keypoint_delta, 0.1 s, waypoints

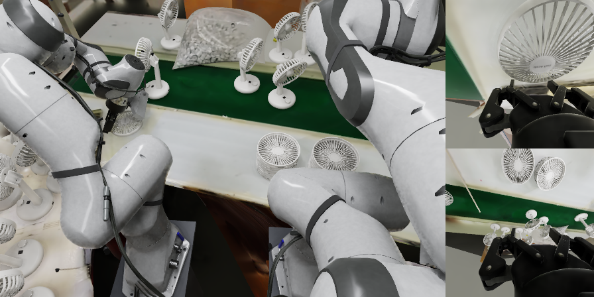R 273 450 603, 3 88 48, -100 -1 8, 89. L -500 840 785, -57 82 -1, 2 1 -100, 89. Camera 843, -4 79 61, 100 5 0

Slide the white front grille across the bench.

L550494476512512508528512508
